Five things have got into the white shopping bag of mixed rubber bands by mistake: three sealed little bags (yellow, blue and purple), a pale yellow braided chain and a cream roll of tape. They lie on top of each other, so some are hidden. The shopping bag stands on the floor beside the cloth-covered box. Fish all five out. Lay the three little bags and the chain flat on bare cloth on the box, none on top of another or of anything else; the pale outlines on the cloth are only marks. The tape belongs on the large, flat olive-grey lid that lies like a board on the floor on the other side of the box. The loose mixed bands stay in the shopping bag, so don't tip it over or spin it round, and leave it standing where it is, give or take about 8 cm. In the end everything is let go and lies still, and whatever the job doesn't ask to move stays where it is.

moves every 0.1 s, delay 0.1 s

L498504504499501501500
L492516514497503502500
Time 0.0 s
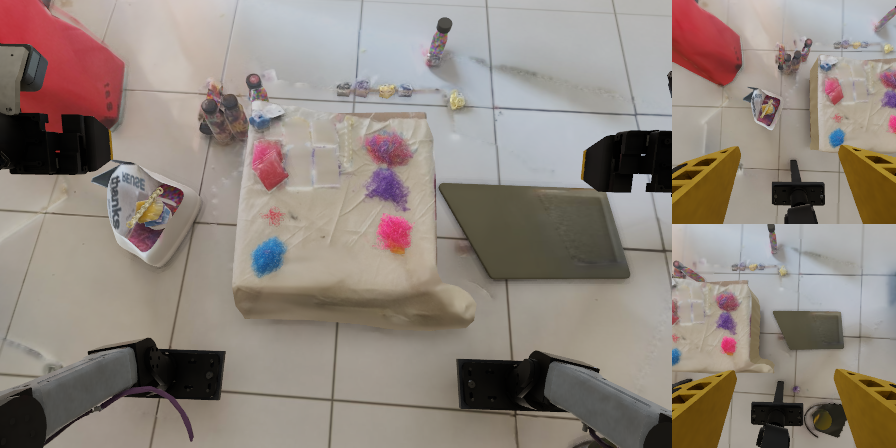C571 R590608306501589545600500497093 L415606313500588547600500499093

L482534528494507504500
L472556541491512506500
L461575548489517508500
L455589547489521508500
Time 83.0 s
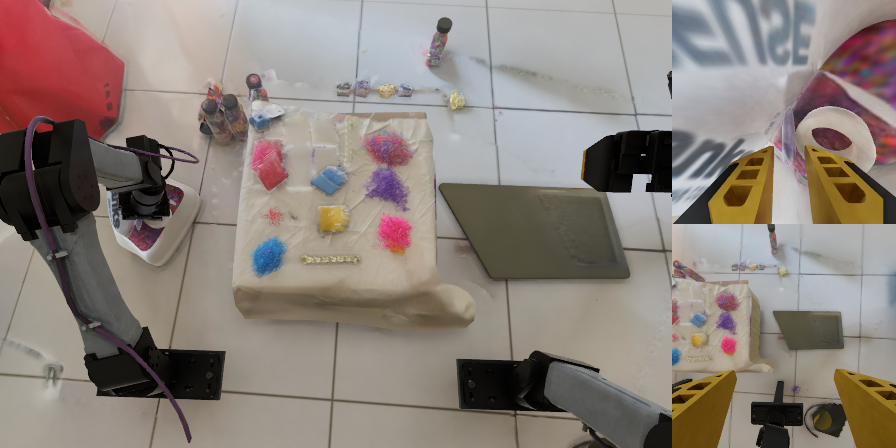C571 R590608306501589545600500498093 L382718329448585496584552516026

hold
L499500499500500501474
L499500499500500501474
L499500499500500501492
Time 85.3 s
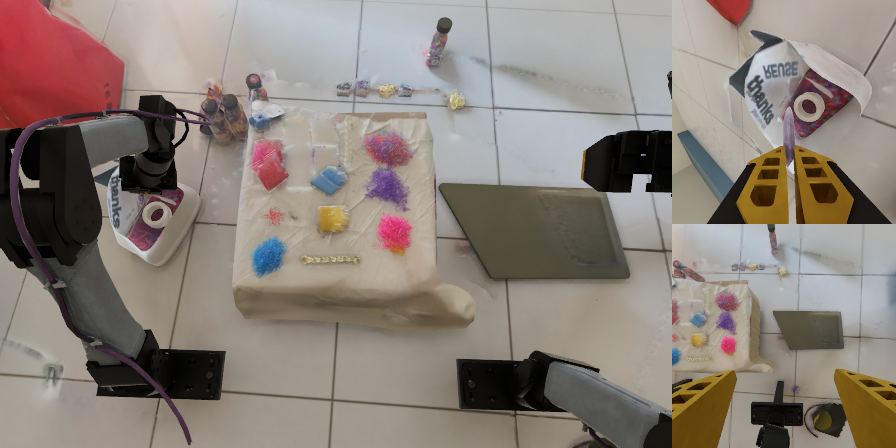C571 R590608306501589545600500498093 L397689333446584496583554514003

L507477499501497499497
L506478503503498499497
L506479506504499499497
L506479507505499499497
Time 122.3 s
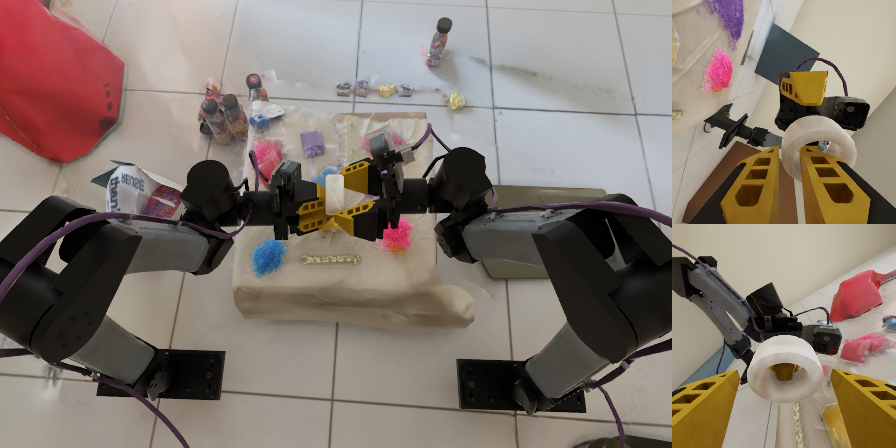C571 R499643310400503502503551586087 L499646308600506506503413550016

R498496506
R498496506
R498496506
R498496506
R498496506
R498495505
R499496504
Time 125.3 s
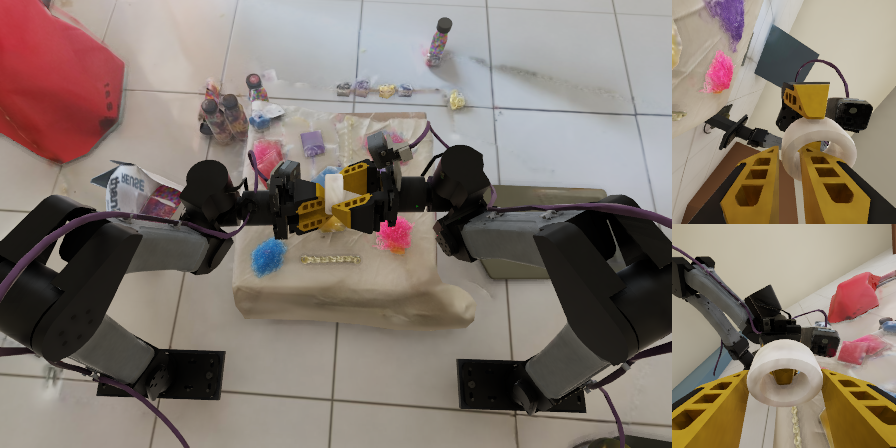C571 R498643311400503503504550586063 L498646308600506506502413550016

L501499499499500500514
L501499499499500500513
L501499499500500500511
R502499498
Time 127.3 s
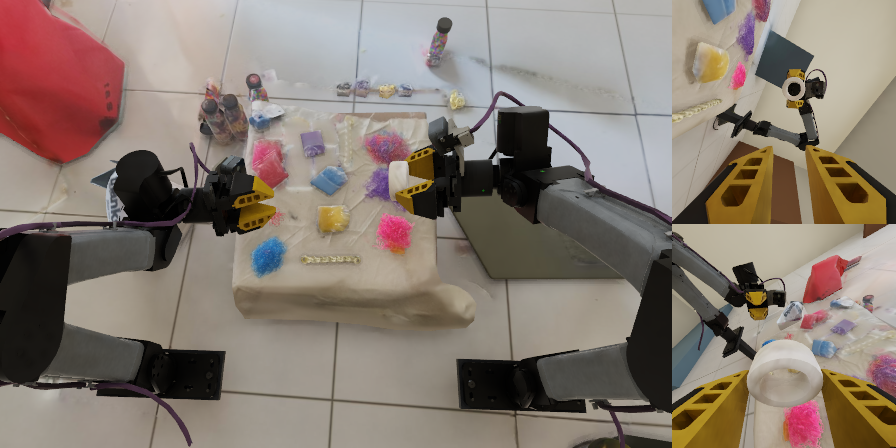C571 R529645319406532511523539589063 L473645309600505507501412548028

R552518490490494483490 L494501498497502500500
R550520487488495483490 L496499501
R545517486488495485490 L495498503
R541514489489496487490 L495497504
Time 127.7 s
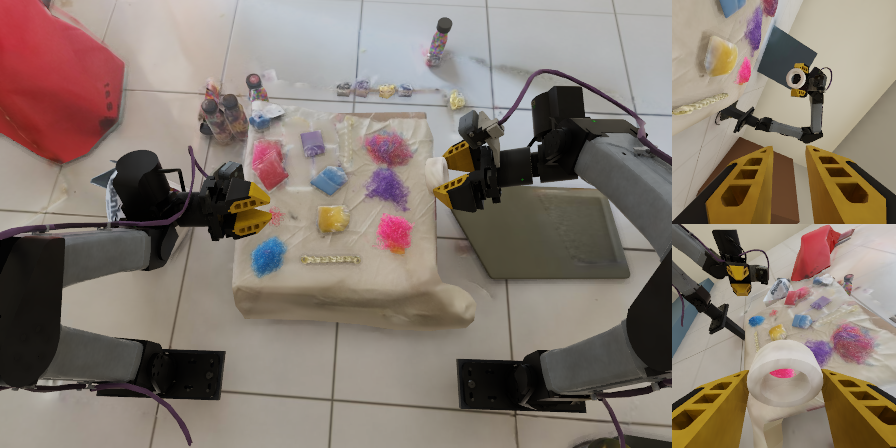C571 R547650320416554509531533589063 L473646307600506504503413550028

R541511493490497488490 L496496505
R541511496491498488490 L496496505
R540512497491499488490 L495496505
R540513498491499489490 L495496505
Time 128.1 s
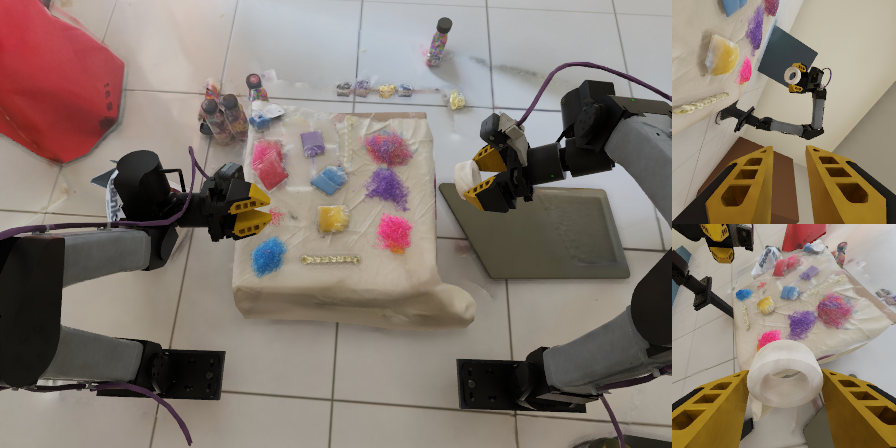C571 R560652322426567509535527590063 L473646307600506504503413550028

R539516498490500489490 L495496505
R540518498490500489490 L495496506
R539519498490500489490 L496496505
R538520498491500489490 L496496505
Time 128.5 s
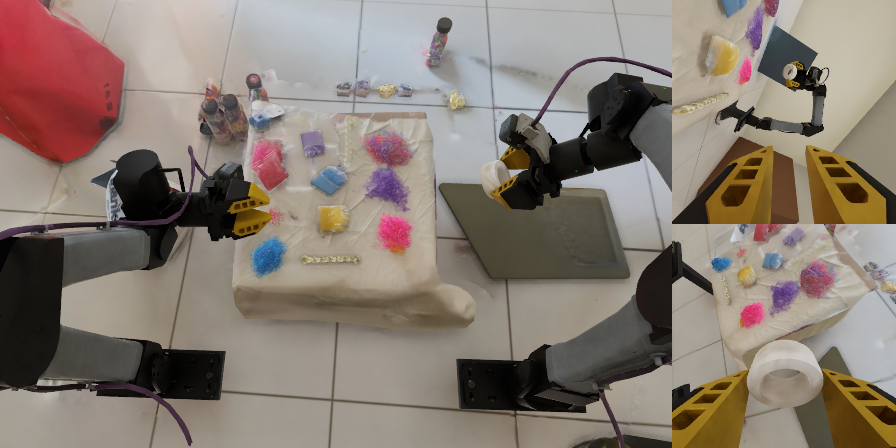C571 R575657324441581508540520589063 L472646307600506504503413550028

R537522499491501489490 L497497503
R536524499491501489490 L497497503
R536527500492501489490 L497497503
R537528502494501488490 L497497503
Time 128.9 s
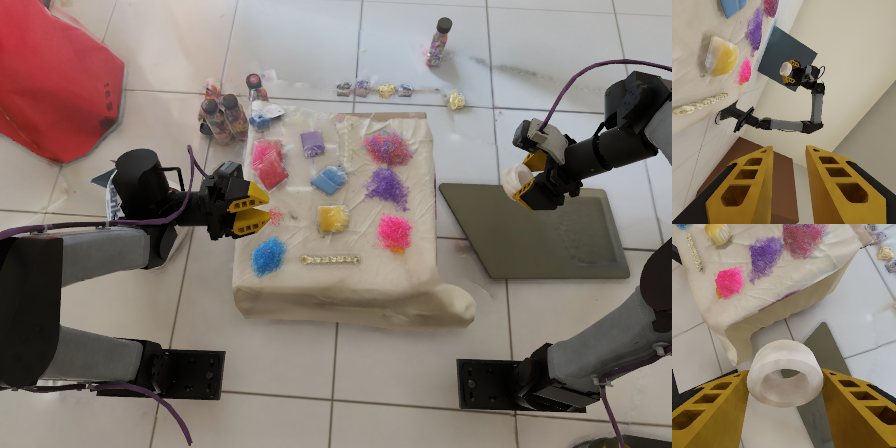C571 R585662324454589505543517588063 L472646307600506504503413550028

R537531504495501488490 L497497503
R537533507497501487490 L497497503
R536536508497501487490 L498497503
R535538507497501487490 L499498502
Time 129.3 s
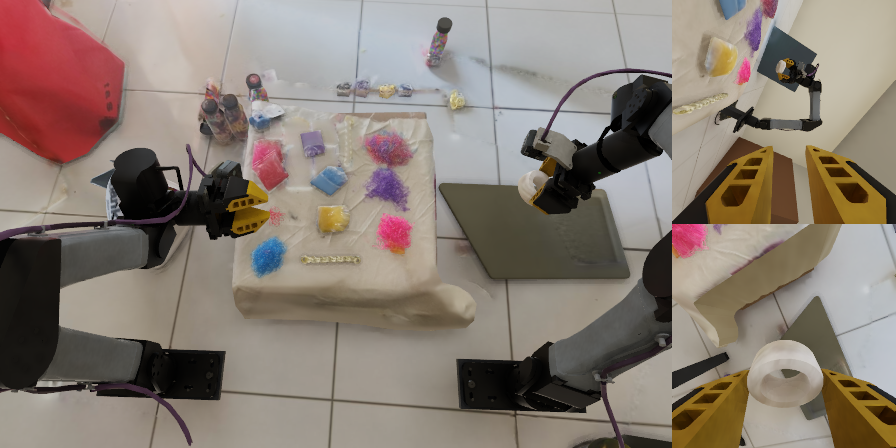C571 R596669325470595504546510588063 L472645308600506505502413550028

R534541505497501487490
R532543503496501488490
R522537499495501493490
R518537497495501494490
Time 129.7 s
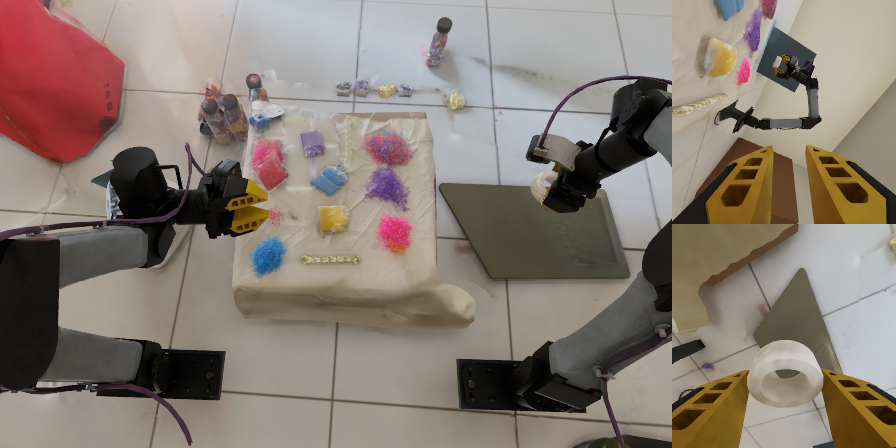C571 R607677328488599506547501588063 L472645308600506505502413550028

R515535495495502495490
R514535494495502496490
R512534494495502497490
R510531494495502498490
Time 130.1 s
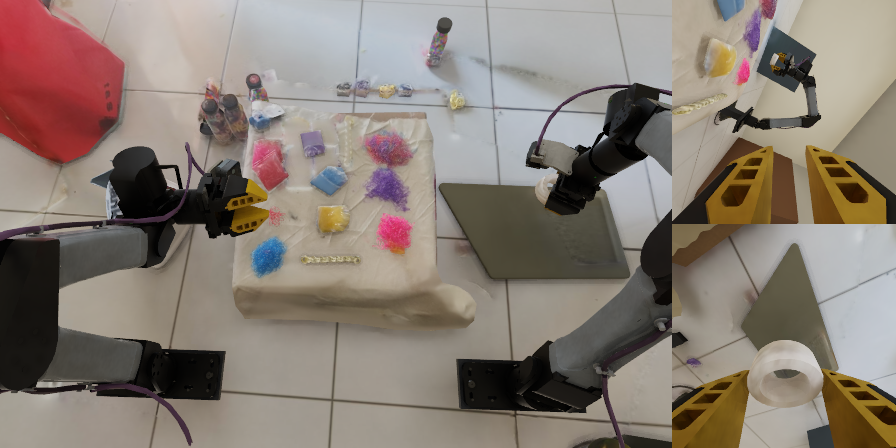C571 R611682329496600506547497588063 L472645308600506505502413550028

R507529494495502499490
R506527493495502500490
R504527492494502501490
R504528491494502501490
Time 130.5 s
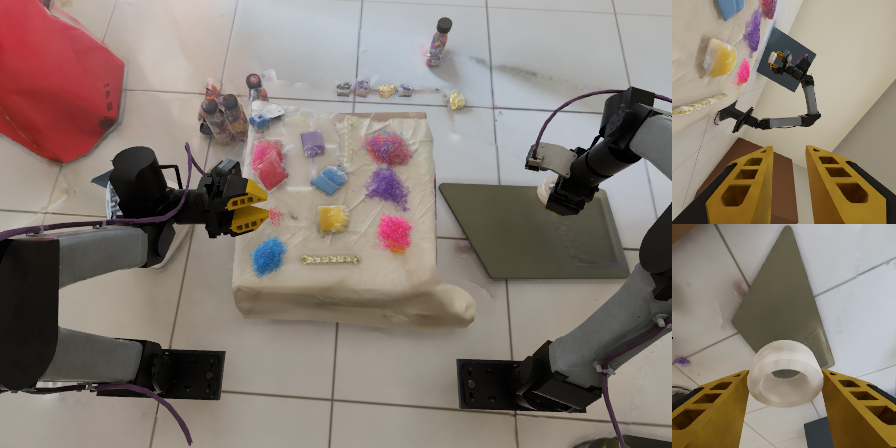C571 R613684330501600507547493588063 L472645308600506505502413550028

R503528491494502501490
R502526490494502502490
R500523490494502503490
R498521490494501504490
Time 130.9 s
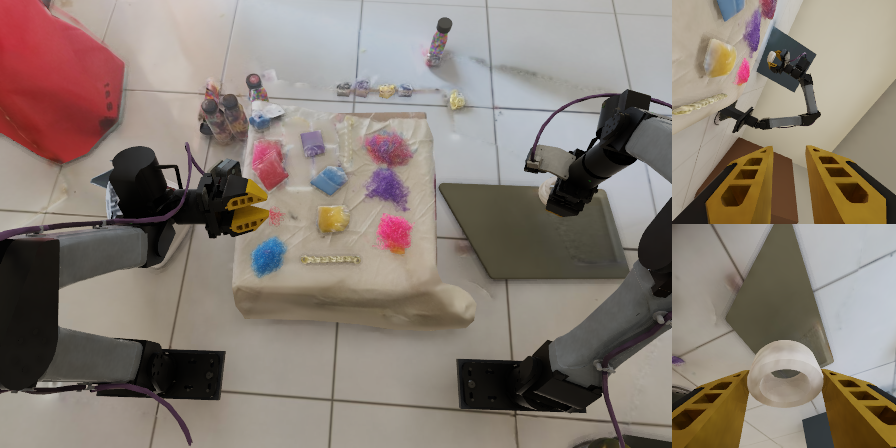C571 R615686330504600507546492588063 L472645308600506505502413550028

R497521489494502505490
R497521489494502505490
R496521488494501505490
R496521488494501505490
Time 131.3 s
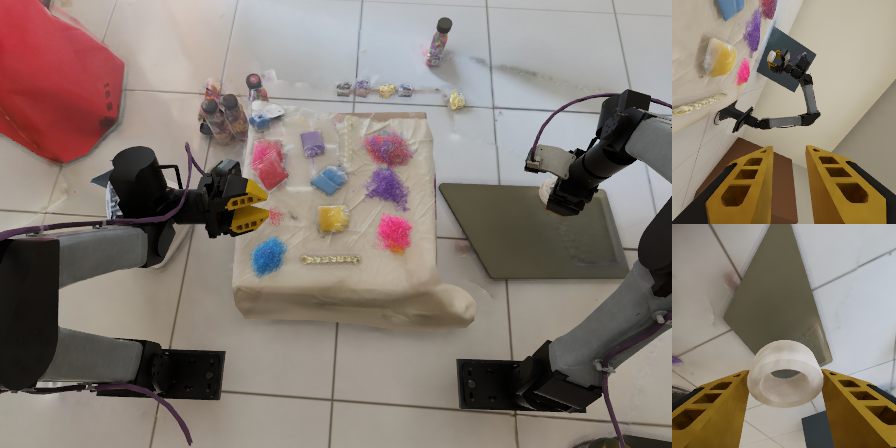C571 R615687330505600507546491588063 L472645308600506505502413550028

R496520488493501506490
R496519489494502506490
R496519490494502506490
R496519490494502505490
R497519490494502505490
R496519490494502505490
R497519490494502506490
R496519490494502506490
R496519490494501506490
R496519490494502506490
R496519490494502506490
R496519490494502506490
R496519490494502506490
R496519490494502506490
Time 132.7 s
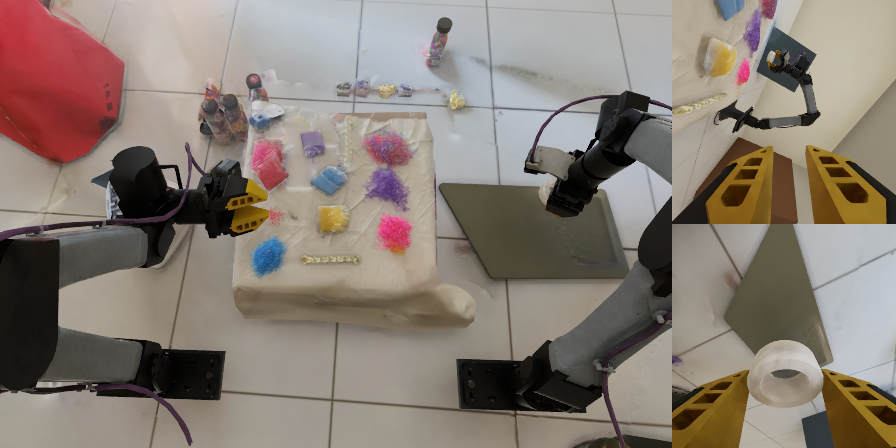C571 R615688330505600506546492588063 L472645308600506505502413550028

R497515491495501505490
R497508494497501504490
R496501498499500503490
R495500498
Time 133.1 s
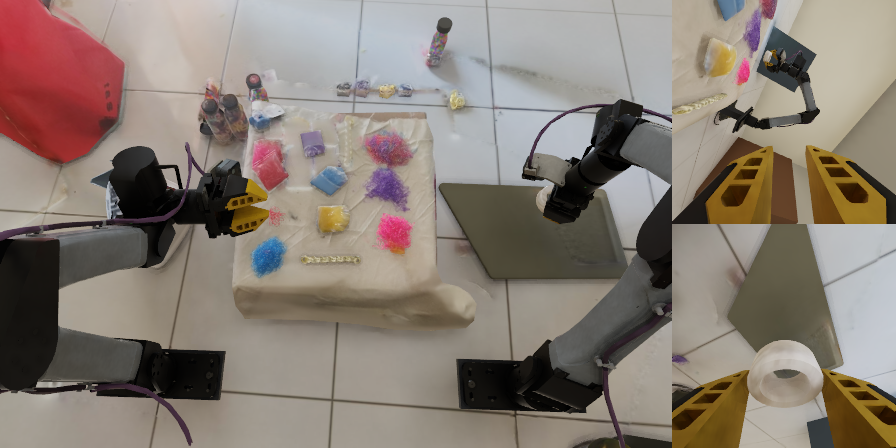C571 R616692328503600502548497588063 L472645308600506505502413550028

R495500499
R495511499
R495522499
R495535499
R495542498
R496544499
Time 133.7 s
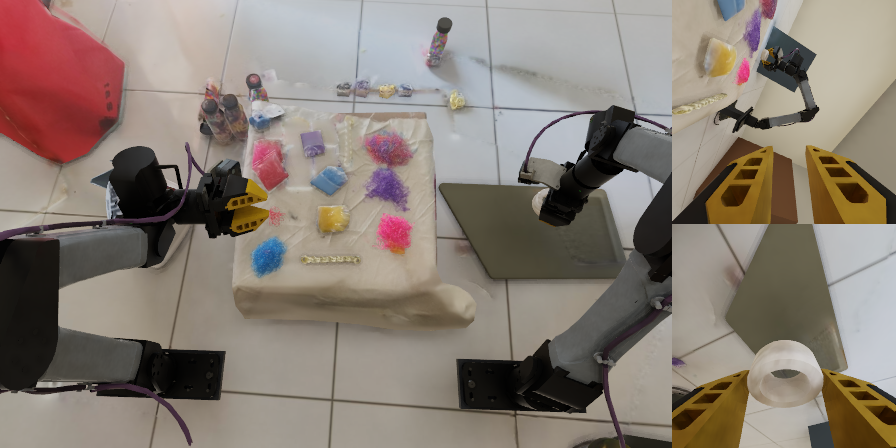C571 R615701326502600499548500588063 L472645308600506505502413550028

R497542503
R498541505503500501490
R497541505503500501490
R497541504503500501490
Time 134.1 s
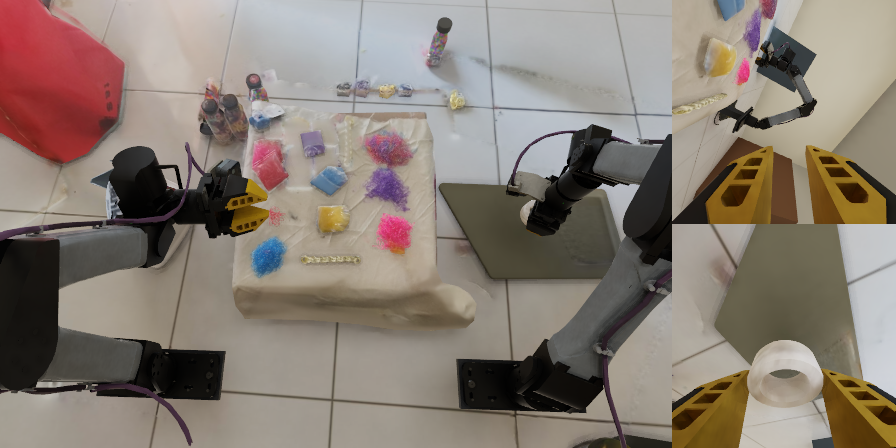C571 R615713326502600499548500588063 L472645308600505505502413550028

R497539503
R497529503
R497524503
R497521504
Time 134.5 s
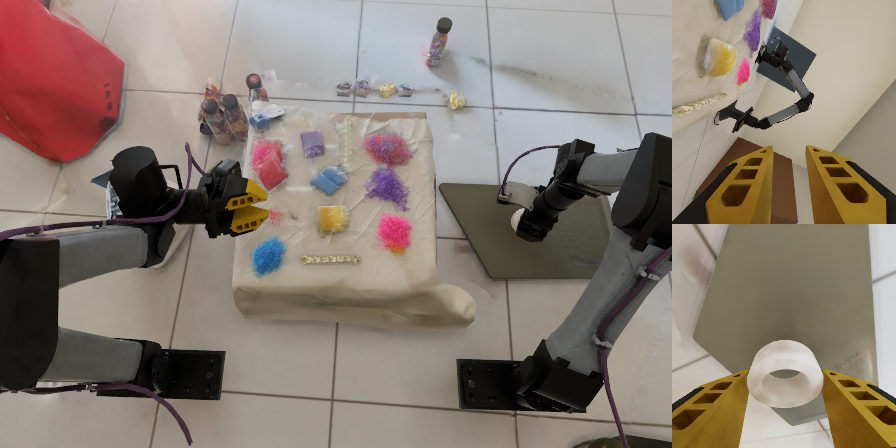C571 R615723326502600500548499588063 L472645308600505505502413550028

R497521503
R497516503
R497513504
R498509506
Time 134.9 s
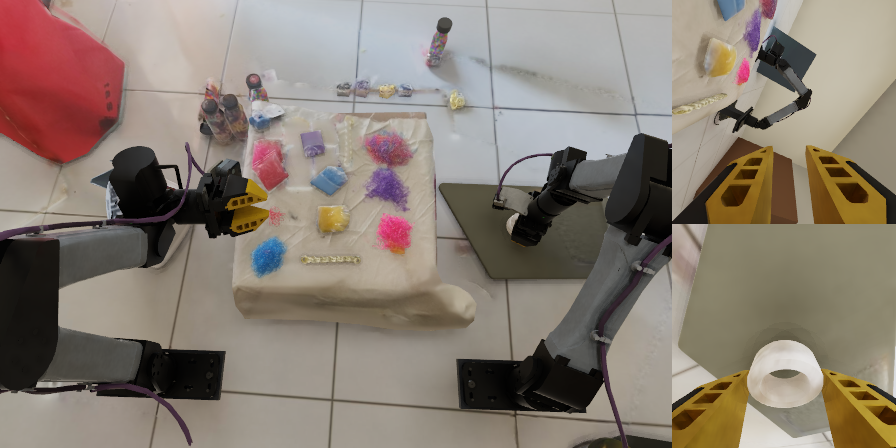C571 R615729325502600500548499588063 L472645308600505505502413550028

R498510507
R498510506
R498510506
R499509508
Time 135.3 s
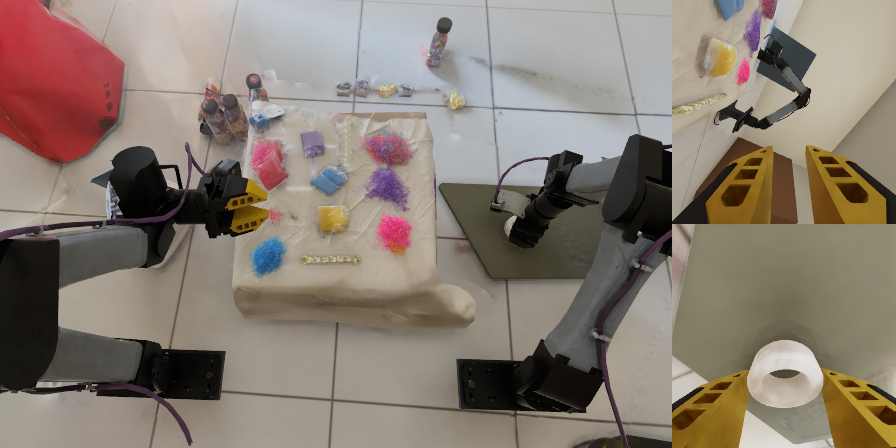C571 R614732324502600499548500588063 L472645308600505505502413550028

R499506510503500502490
R499504510503500502490
R499502509503500502490
R499501509
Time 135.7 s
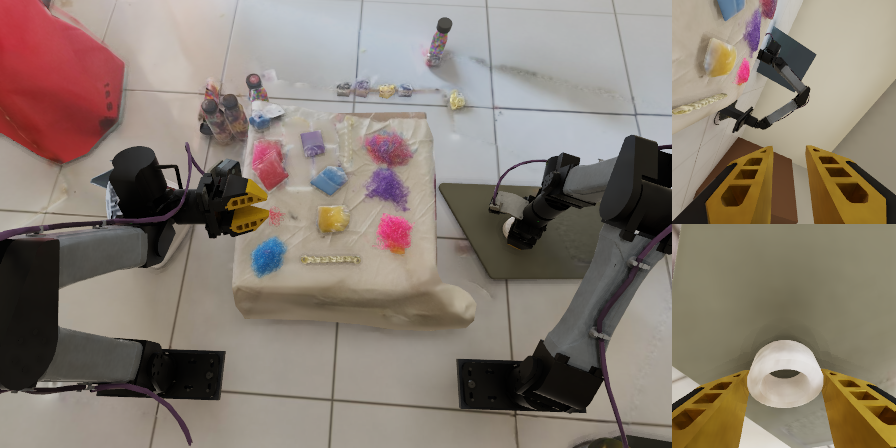C571 R615734324502600499548500588063 L472645308600505505502413550028

R499501508
R499501508
R499501507
R499501507
R499501507
R499501507
R499501507
R499501506
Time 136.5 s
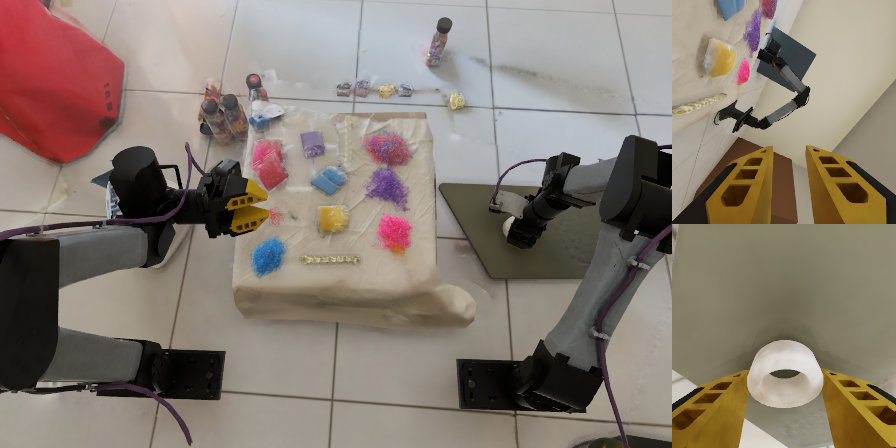C571 R615734325501600500548499588063 L472645308600505505502413550028

R499500504
R499500502
hold
hold
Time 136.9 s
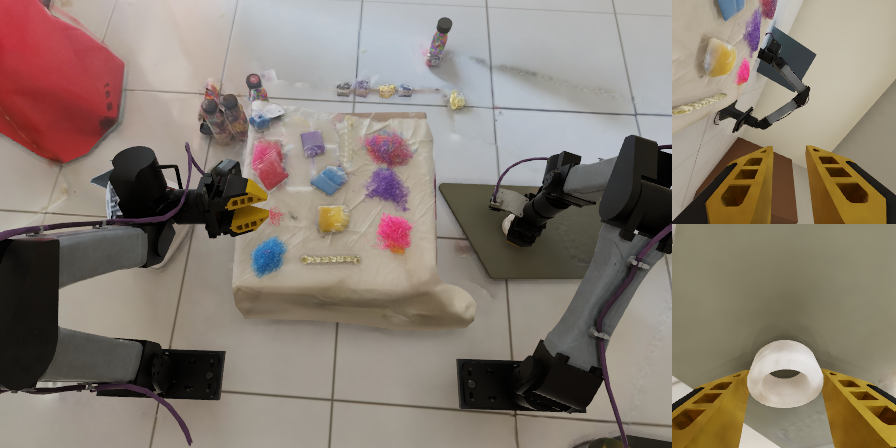C571 R614734326500600502548498588063 L472645308600505505502413550028

R499500501500500500526
R499500500500500500526
R500500500500500500522
hold
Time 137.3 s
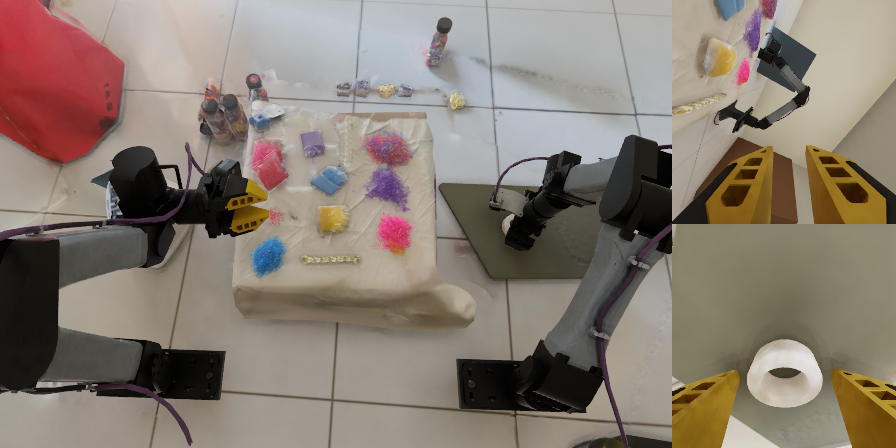C571 R614734327500600502548498588087 L472645308600505505502413550028

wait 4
R500491499
R500482499
R499463499
R499445499
R499427499
R499419498
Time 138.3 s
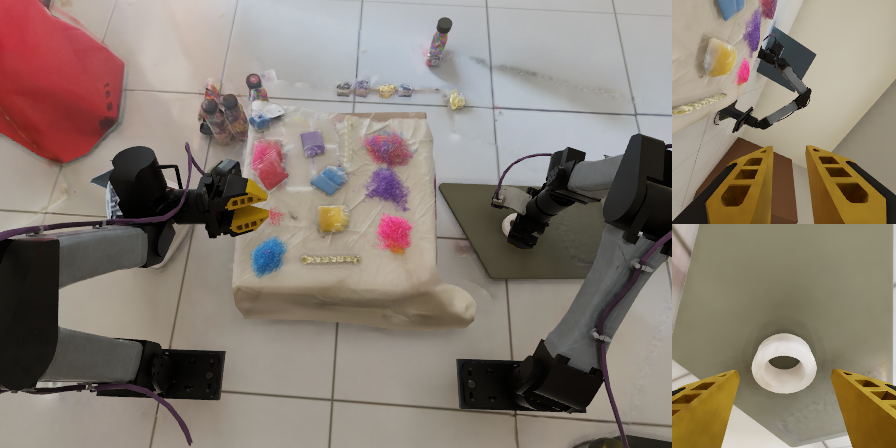C571 R615725328501600504548497588087 L472645308600505505502413550028

R497423493
R494430485495500501500
R493444482493500502500
R494453484494500502500
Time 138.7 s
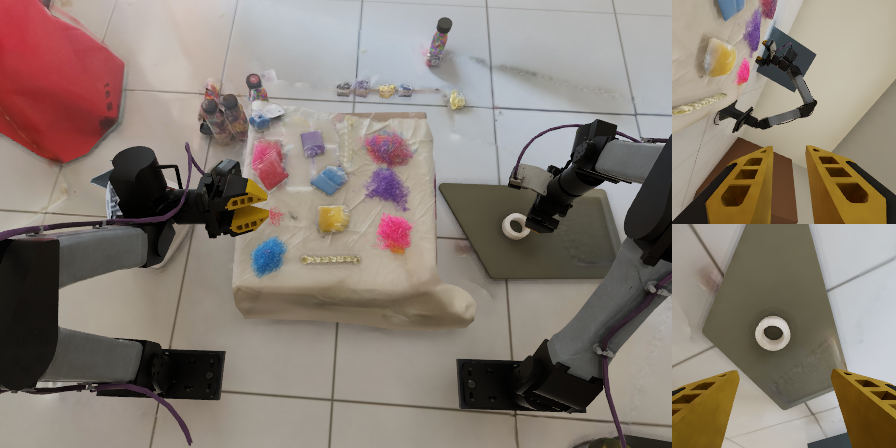C571 R616705330501600505548495588087 L472645308600505505502413550028

R496466489496500501500
R497474493
R498478495
R499479497
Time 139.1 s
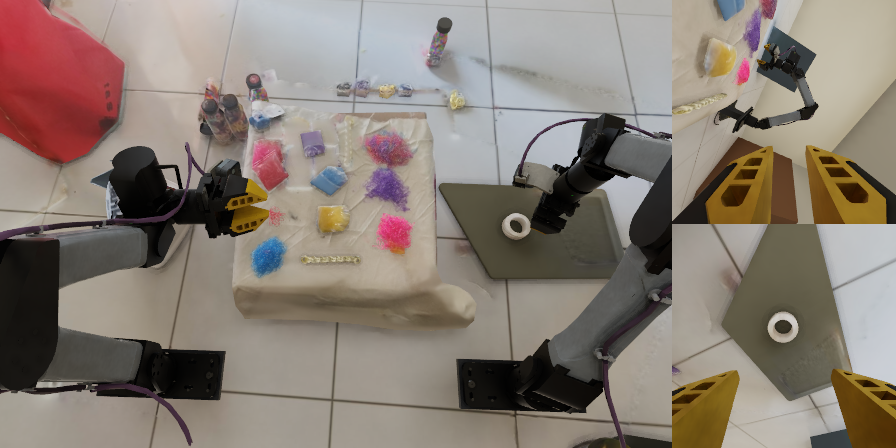C571 R615702327500600501548499588087 L472645308600505505502413550028

R499480499
R500480499
R500479500
R500479499
R500479500
R500479500
R500479500
R500479500
R500480500
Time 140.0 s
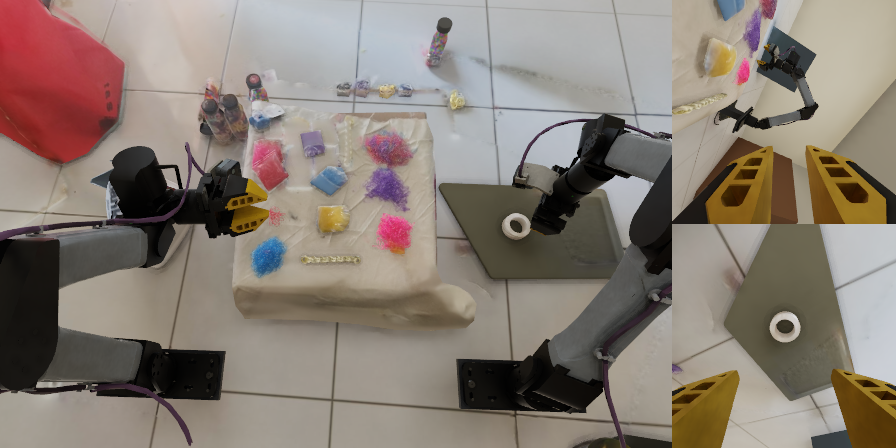C571 R614701327499600500548500588087 L472645308600505505502413550028

R500482501
R500488500
R499494499
R499495498
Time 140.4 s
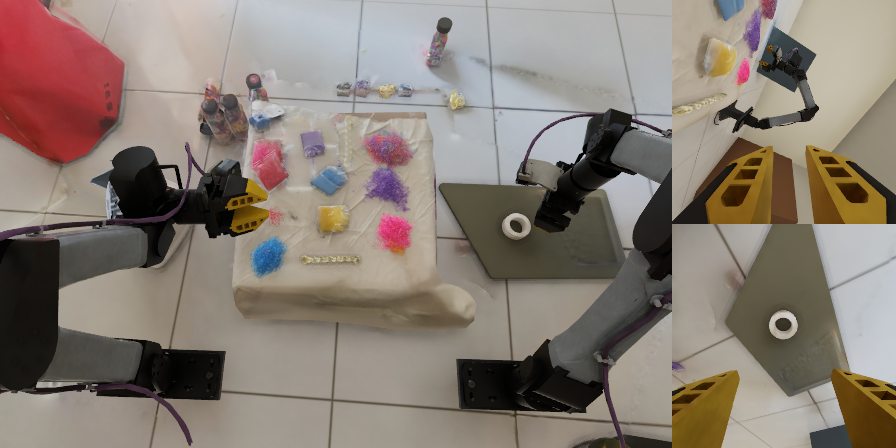C571 R615698327500600502548498588087 L472645308600505505502413550028

R500495499
R500495499
R500495499
R500495500
R500495500
R500495500
R500495500
R500495500
R500495500
R500496501
R500497501
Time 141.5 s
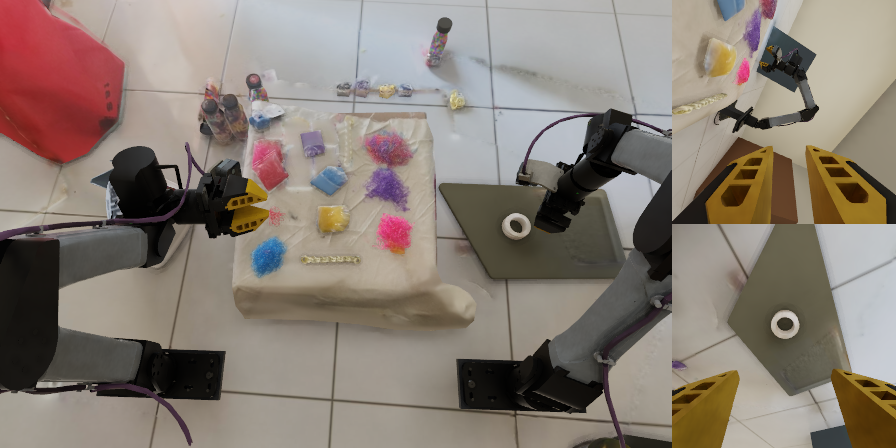C571 R614697327500600501548499588087 L472645308600505505502413550028

hold
hold
hold
hold
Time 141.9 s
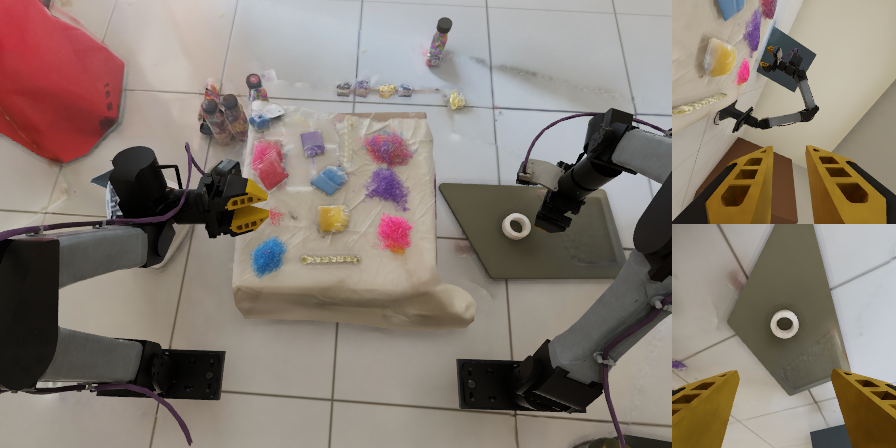C571 R614697327500600501548499588087 L472645308600505505502413550028

hold
hold
hold
hold
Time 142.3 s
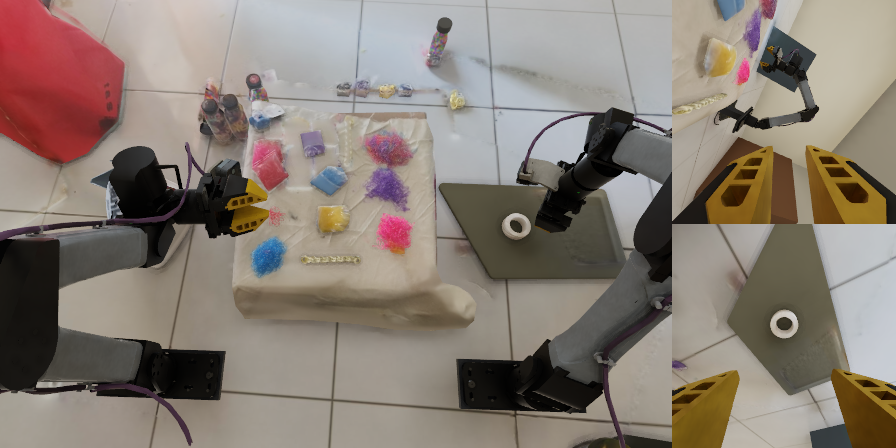C571 R615697327500600502548498588087 L472645308600505505502413550028

hold
hold
hold
hold
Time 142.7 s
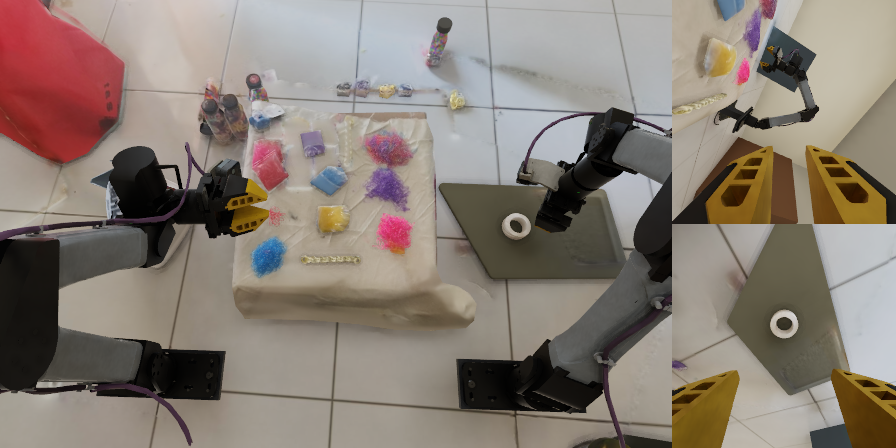C571 R615697327500600502548499588087 L472645308600505505502413550028

done
